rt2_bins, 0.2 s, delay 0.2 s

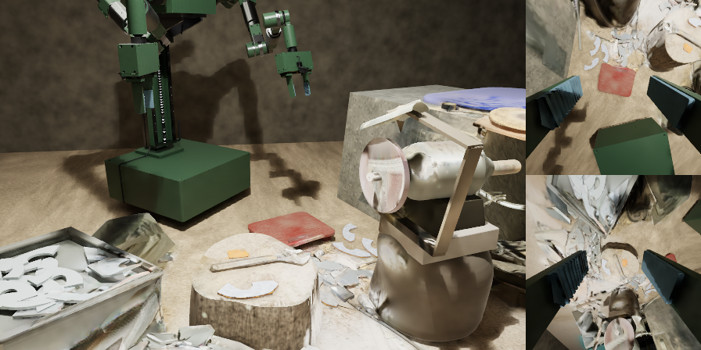R 603 -692 668, 1 -1 -100, -49 87 -1, 63. L 670 2 618, 29 -8 -95, -25 -97 1, 78. Base. Camera 1425 -1383 857, -52 78 -34, 83 56 0

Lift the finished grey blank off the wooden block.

0 128 128 128 128 128 128 71 128 128 128 128 128 128 26 136 126 130
